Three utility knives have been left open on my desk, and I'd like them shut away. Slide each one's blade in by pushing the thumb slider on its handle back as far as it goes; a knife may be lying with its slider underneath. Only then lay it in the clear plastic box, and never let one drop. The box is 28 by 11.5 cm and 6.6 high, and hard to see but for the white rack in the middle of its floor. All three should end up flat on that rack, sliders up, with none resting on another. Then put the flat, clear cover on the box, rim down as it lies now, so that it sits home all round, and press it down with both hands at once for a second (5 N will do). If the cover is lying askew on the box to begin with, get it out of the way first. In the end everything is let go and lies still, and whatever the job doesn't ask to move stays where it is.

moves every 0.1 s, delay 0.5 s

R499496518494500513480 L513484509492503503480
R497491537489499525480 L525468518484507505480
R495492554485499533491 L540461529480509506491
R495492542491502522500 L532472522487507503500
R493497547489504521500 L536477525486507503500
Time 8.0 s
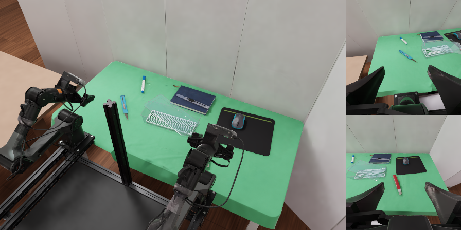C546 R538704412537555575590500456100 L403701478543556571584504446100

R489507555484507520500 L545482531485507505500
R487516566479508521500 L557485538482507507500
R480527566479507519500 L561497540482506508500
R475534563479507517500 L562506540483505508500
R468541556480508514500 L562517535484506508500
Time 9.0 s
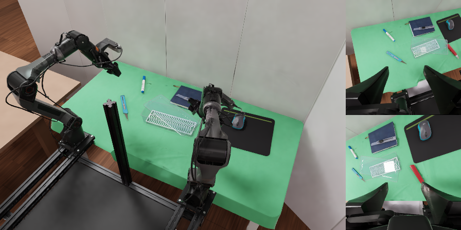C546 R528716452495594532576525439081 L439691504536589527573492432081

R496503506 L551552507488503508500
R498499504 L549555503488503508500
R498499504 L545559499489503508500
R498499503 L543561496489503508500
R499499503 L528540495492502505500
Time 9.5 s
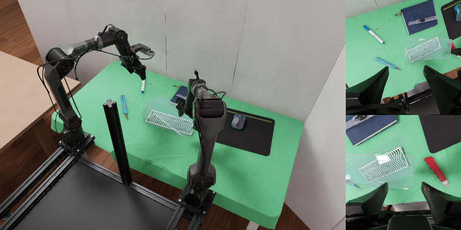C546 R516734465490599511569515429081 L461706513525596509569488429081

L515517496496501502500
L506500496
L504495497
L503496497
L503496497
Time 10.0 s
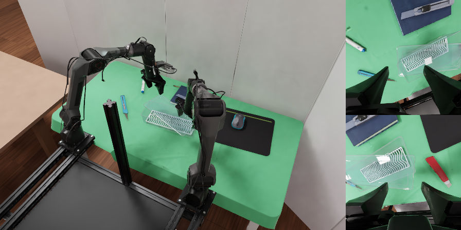C546 R515734466490599511568515428081 L479732515513599493567486427081

L503496497
L502497498
L501499498
hold
hold
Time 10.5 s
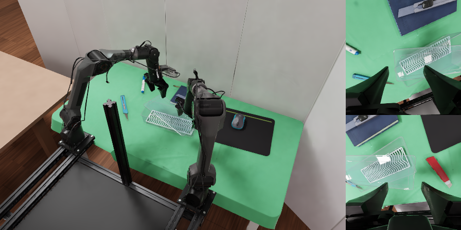C546 R515734466490599511568515428081 L481735514511599491567486427081

hold
R496519500 L497517499499500501500
R492537501500501501500 L495535498497500502500
R493539500 L496537498498500502500
R495531498 L498533500
R498516498 L500520502
R498508498 L501511502
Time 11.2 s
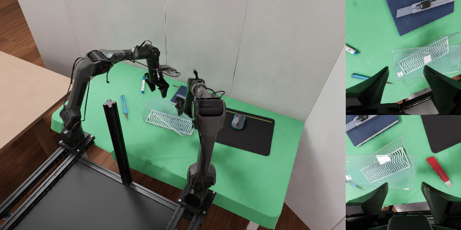C546 R515734466490599512568516428081 L482735514511599490567485427081

R498504498 L501507501
R498504497 L501506500
R497503499 L502506498
R495502501 L504506496
R493501505 L506506493
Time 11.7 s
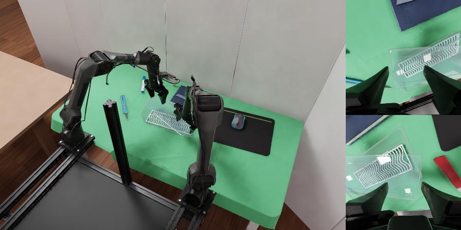C546 R513745468489599512567517427081 L481744512509599488568485428081

R493499509 L508506491
R495498507 L506506493
R495498507 L506506494
R494489502502497500500 L501498487499499500500
R492481497502495500500 L496491480499497500500
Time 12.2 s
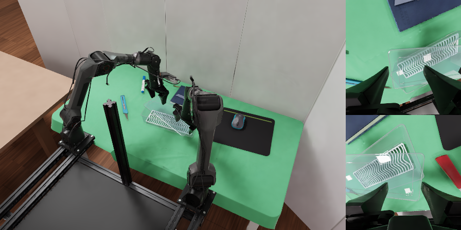C546 R512746468489599511567516427081 L481744511509599488567485427081

R488481485503489500500 L484491461499491499500
R486484476503484500500 L476492446499486499500
R483490469504479500500 L470497436499482498500
R481494466504477501500 L469501432499480498500
R479496466503477501500 L469503432500480498500
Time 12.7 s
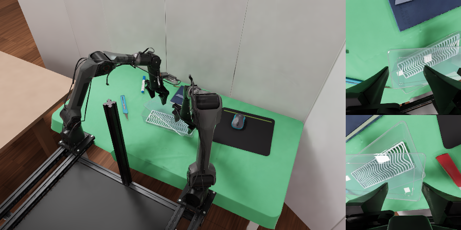C546 R511745467489599507567513427081 L480744510508599489569486429081

R478498467504478502500 L471504435500479497500
R480509476504482502500 L479515450501483496500
R484520484504486502500 L487525464501487496500
R489534495505492502500 L498537483502492496500
R493543502504496501500 L505544495502496495500
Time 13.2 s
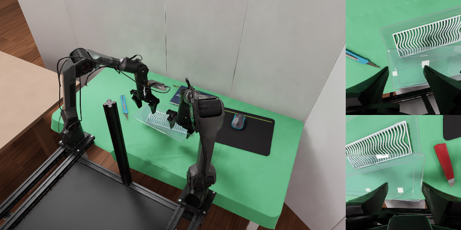C546 R506742454488599504582512444081 L466741488508599490583488446081

R496540505504498501500 L509540501502499495500
R496532506503498501500 L509533502502500496500
R497520505503499501500 L510522503502500496500
R497512506504499501500 L510515503502500495500
R500506502504500501500 L506508502502500495500
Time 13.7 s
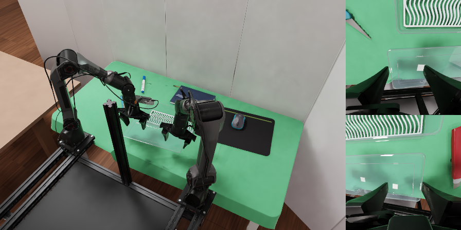C546 R501750445487599502591513461081 L455750471508599492592489463081

R503503499503500501500 L502505502502500495500
R504502497503500501500 L501503502502500496500
R504501496 L499502502501501497500
R504502496502499500517 L499502502501501497517
R504502496501499500517 L499502502501501498517
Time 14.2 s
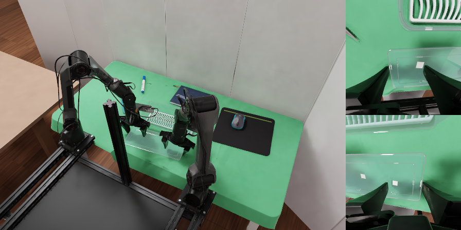C546 R501761444487599502592513463081 L455761470509599492593489464081

R504502494500499500509 L499502502501500499508
R505503492 L498502502
R505504493 L497502502
R505504493 L497502502
R505503493 L498502502
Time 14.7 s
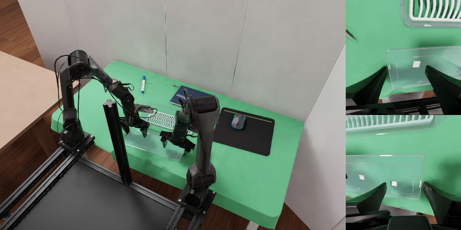C546 R501761445485599506591516463096 L455761470513599493592486464097

R505504493 L498502502
R504503493 L498502501
R503503494 L498502501
R502503495 L498502500
R501502497 L499502500
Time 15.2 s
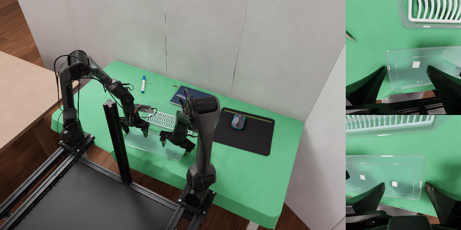C546 R501761445484599507592517464097 L455761470513599493592485464097

R501502497 L499502500
R501502497
R501502496
R501502497
R501502497
R501502497
R501502496
R501502496
R501502496
R504478495 L497482504
R508453493498499499500 L496464507501499500500
R506457495 L496451521501495501460
R502471503 L498446534500491502460
R499486507 L499457552500486503465
R498490510503500500500 L497467563501484504484
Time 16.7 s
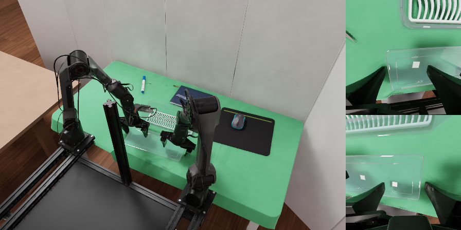C546 R502761444484599507592517463097 L455761470513599494592485464097

R497490511504500500500 L491480570501482505495
R497490511504501500500 L486489572500482505500
R497492509503500501500 L477496571500482505500
R498495505 L472499569500482505500
R499498501 L466502566500483505500
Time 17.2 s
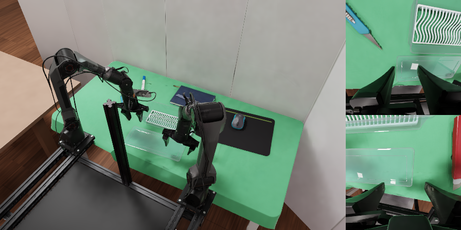C546 R504752440486599501592514464098 L454746484512599496596487474050

L462504564499483505500
L457505560499484505500
L454506558499484505500
L469502537499490503500
L486497518500496502500
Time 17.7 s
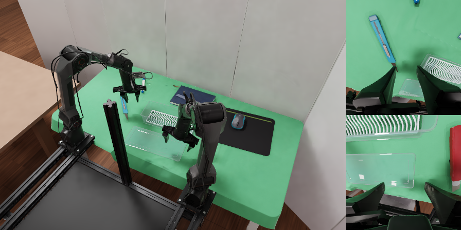C546 R504750443486599505592515463098 L446745514506600500600494502047

L498494504
L503493501
L503493501
L504492501
L503494501
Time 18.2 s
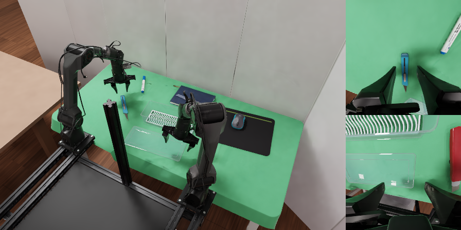C546 R504750443485599505592515465098 L429750537500600500597500525047

L502495500
L501497500
L501498500
L500498501
L500498501
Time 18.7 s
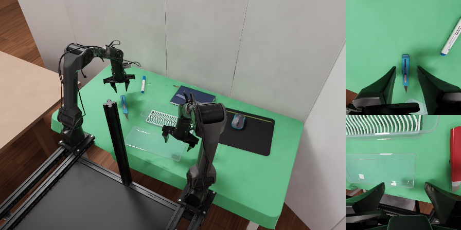C546 R504750443485599505592516464098 L430749537499600499597501524047

hold
hold
hold
hold
hold
L499512502
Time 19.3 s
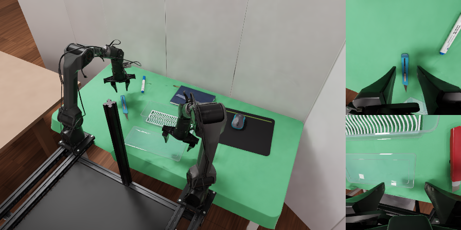C546 R504750443485599505592516464098 L430749537499600499597501524047

L498524504499500500500
L497535505
L497541506
L497536504
L497528501
L498520499
L498516499
L497514498
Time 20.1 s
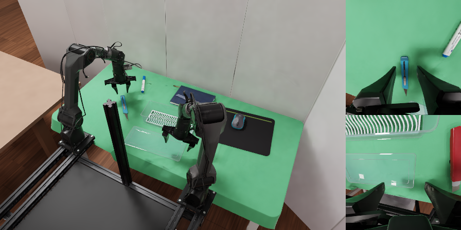C546 R504750443485599505592516464098 L430754538499600499597501523047

L497514496
L496512496
L497510497
L497508497
L497507498
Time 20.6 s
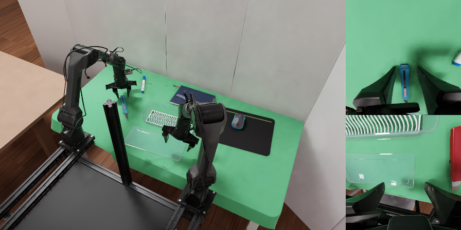C546 R504750443485599505592516464098 L430762539499600499597501523047

L497507498
L498507498
L498506498
L498506498
L498506498
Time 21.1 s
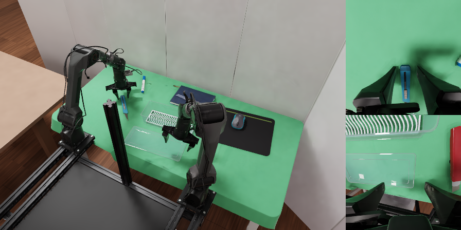C546 R504750443485599505592516464098 L430763538499600499597501523047

L498505498
L498505498
L498505498
L498505498
L498505498
L498505498
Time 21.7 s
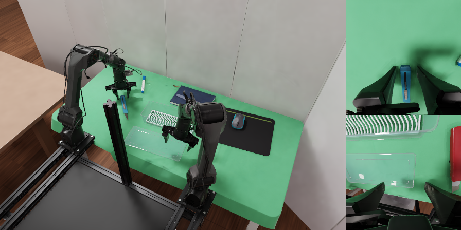C546 R504750443485599505592515464098 L430763539499600500598501522047

L498505498
L498505498
R483476508507509510460 L498505498498499500464
R467453516514517521460 L498505498498499500464
R458434518519521529460 L497505497498499501479
R457426516519521533477 L496505496498499501488
R461422513518520534490 L499489496498500501488
R465419510517519534500 L501474496498501500488
R478446507511513523500 L515460490496503497490
R489473504505507512500 L531447486497506493490
R497492503502503504500 L552446480497511487490
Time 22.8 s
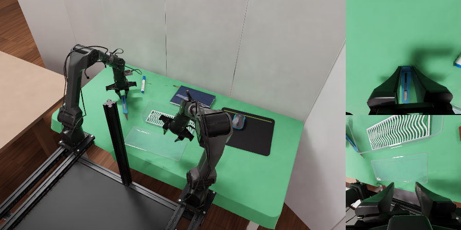C546 R494734447466591523579541454046 L430763539501600500597499523023

R499497503 L568451470496515483490
R499498503 L575458461495517481490
R499498503 L576461456494518480490
R500498502 L574462452494518479490
L572462449494518478490
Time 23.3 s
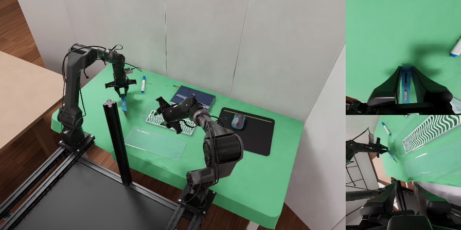C546 R484712449446570546551571451041 L435754534503600493598498519023

L569461445494519477490
L567460443494519476490
L564457440493519476490
L561454437493519476490
L557451434493520475490
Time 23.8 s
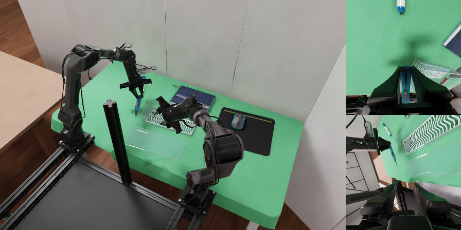C546 R484712450446570547550572452041 L459745518522596480598478501023

L554449432493520474490
L537458453495514481490
L521468474498508488490
L510476489500504493490
L507479495501502494490
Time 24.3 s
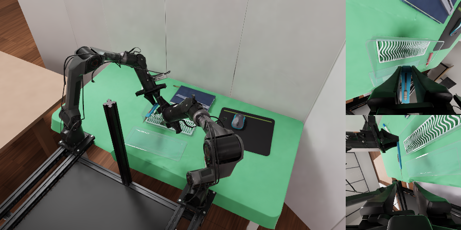C546 R484711450446569547550572452041 L483736495539584462586452483023

L506479497501502494490
L506479497501502494490
L505482497501502495490
L503489497
L502495498
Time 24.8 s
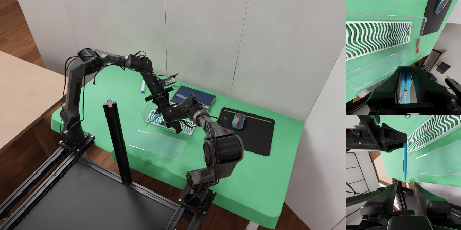C546 R484711450446569547550572452041 L492730481546575451575439477023

L501499498
hold
hold
hold
hold
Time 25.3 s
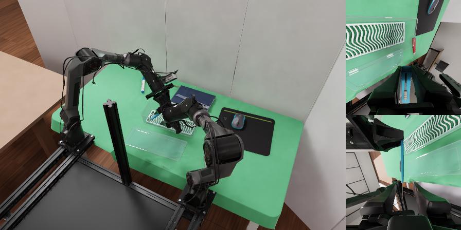C546 R484711450446569547550572452041 L494725481549573452572435475023

hold
R494506505
R489511510
R485517513499499501500
R484520514
R484521514
R484521514
R489515509
R494509505
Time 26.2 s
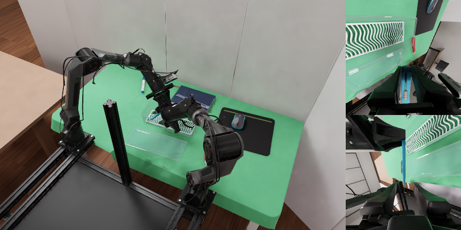C546 R482712452445568548549573452041 L494725481549572451571435475023

R497504502499499499471
R498504501499498499471
R498503501499498499485
R498503500
hold
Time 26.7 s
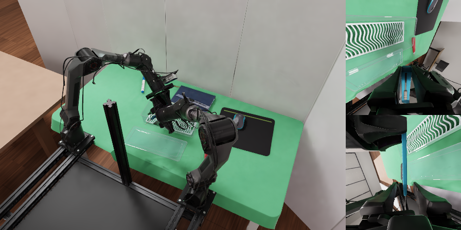C546 R476719457444568547548573451041 L494725481549572451571435475023

hold
hold
hold
hold
hold
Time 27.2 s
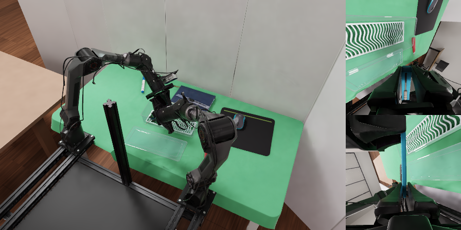C546 R476720457445569546549572451012 L494725481549572451571435475023

hold
R506502511
R512505522
R517506529
R520507533
R522507535501503501500 L499500498
R523507536501504501500 L498500497
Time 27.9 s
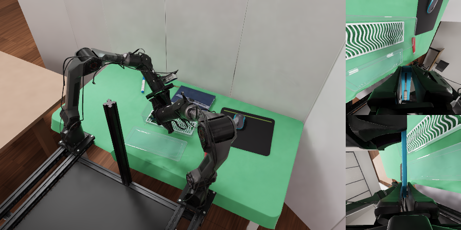C546 R476720457444569545550572451012 L494725481549572451571435475023

R523507534502505500500 L498499496
R523506532502505500500 L499499495
R519504524502505499500 L499499495
R514502516501505499500 L499499495
R511501511501506499500 L499499496
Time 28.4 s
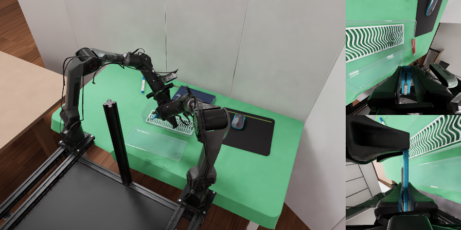C546 R480723466441569542551572453012 L494725482550573453571435474023

R511501511501506499500 L499499496
R510494499501506499526 L499499496
R509487487501506499526 L499499496
R517474475501505500513
R522465464 L503501510503497499490
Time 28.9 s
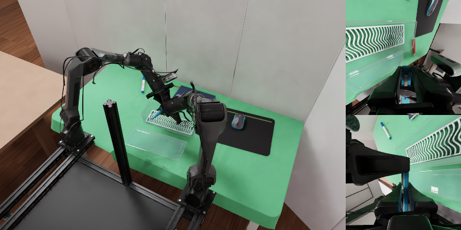C546 R483724473440569542551573453012 L494725482550573453571435474023

R539471478499507500508 L503502513504496499490
R553481496498514500508 L503502513503496499490
R553490512500510495500 L502501510503497499490
R547491521504502490500 L501501507502498499490
R533495528508486482500 L501501504
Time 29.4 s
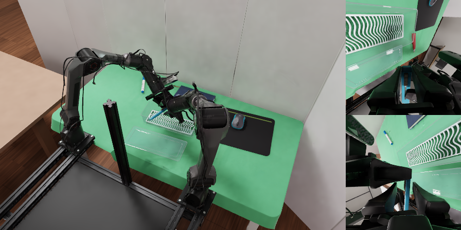C546 R489717470445568549548574453037 L493724477546572448572435474023

R523502532509474476500
R519509534509466472500
R518512535509464471500
R520516534508463471500
R522519533507462471500
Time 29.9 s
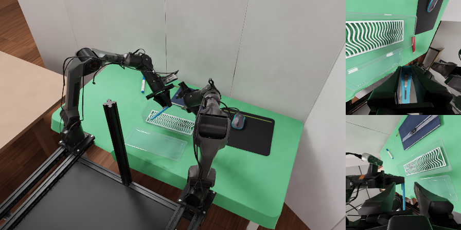C546 R510711476456570556552571452045 L494725480549572451572435475023

R525523532506461471500 L500508499509513500490
R527526531506461471500 L501516498519526500490
R530529529504461472500 L502522497525536500490
R532531528503461472500 L501525495526540501490
R534534526502460472500 L501525498526541502490
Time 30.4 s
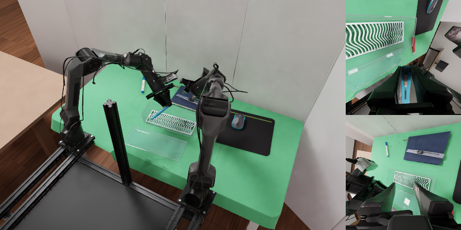C546 R519716492461581544589545496045 L494725480549572451572435475023

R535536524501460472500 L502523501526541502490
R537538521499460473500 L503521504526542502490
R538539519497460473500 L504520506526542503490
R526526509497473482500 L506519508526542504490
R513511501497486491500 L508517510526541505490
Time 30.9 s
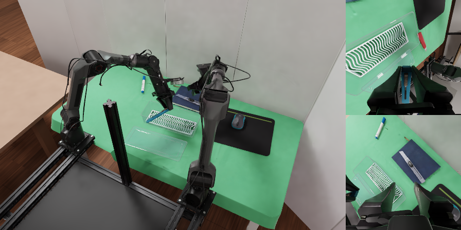C546 R531729507474591532586507550045 L496732481531586459549449429023

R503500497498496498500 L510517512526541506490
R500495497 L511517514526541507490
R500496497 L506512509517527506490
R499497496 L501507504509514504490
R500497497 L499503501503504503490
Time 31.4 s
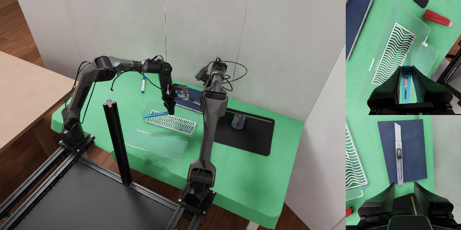C546 R544743515489597522554487583045 L498739484514597479503478402023

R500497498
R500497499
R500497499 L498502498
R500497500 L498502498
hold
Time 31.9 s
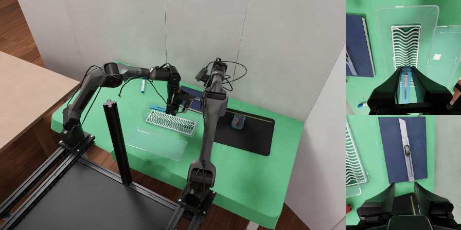C546 R544743515489597521553488584045 L502744488505600500463502407023

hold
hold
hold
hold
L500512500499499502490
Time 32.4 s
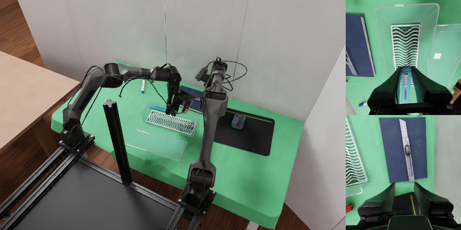C546 R544743515489597521553487584045 L502744487504600500462502408023

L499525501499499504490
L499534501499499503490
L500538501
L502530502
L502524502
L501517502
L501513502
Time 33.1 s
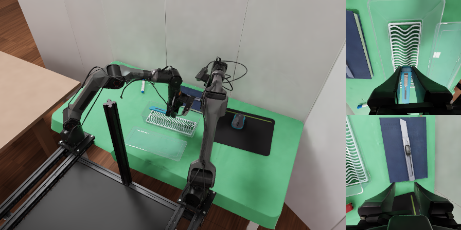C546 R544743514489597521553488584045 L501750487499600499462499408023

L501508502
L500505502
L500504502
L500503502
L500503502
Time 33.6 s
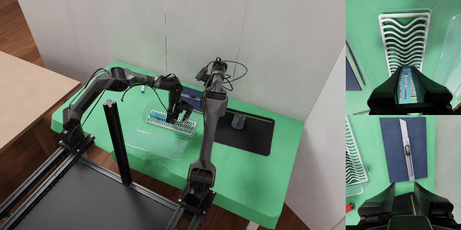C546 R544743514489597521553488584045 L501758487499600499462499408023

L500503502
L499503502
L499502502
L499501501
hold
hold
